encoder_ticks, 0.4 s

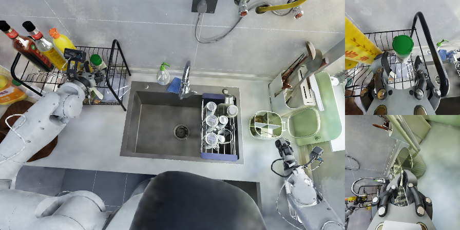R joints -52 0 22 -102 51 -18 -12, 477 -415 113, 93 23 -29, -14 -51 -85, 3. L joints 135 -9 -143 -116 4 25 -28, 502 468 289, 88 11 -47, 12 -99 0, 64. Camera 185 38 931, 31 9 -95, 28 -96 0
1453,2045,2293,890,2626,1838,1913,3,3589,1949,422,733,2098,2330,1731,64

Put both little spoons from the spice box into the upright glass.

1466,2078,2304,858,2647,1858,1926,0,3581,1897,381,688,2131,2325,1674,65
